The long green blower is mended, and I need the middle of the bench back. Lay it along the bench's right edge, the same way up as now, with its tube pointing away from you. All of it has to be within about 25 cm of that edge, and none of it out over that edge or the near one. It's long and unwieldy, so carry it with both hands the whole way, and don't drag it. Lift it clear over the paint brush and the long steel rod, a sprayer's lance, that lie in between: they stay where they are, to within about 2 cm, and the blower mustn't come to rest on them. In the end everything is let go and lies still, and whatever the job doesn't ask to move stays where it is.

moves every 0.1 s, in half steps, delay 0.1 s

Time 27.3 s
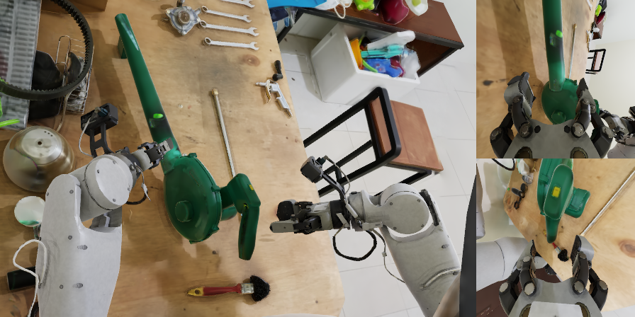C554 R596674313426567500554559560073e673636240 L534687347546560566564426522083e509656227

R495504489494496501500e523466514 L512508505499498494500e478502504
R495502491496496502500e530458519 L512508503498500496500
R503506492496496498500 L512510503
R501504494 L508506505498500496500
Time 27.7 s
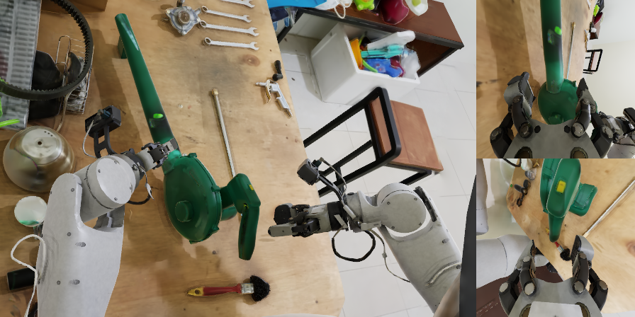C554 R595675310425566496551562559073e676631243 L537688348548559566561424524083e507657227

Re511482507 L506502503
Re511482507 Le488502501
R502502498 Le488502501
hold
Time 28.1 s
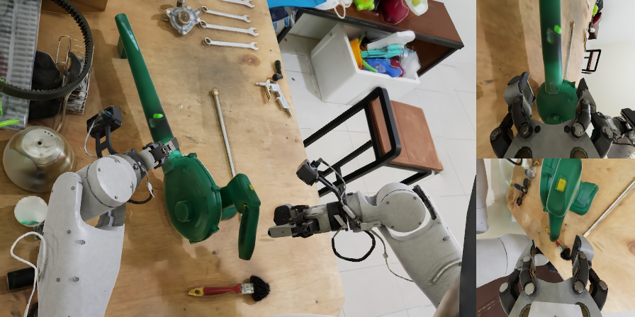C554 R595675310425566495551562559073e678629244 L538689348549558565559423524083e506657228

hold
hold
hold
R484522497 L516518518
R470540493 L527534535
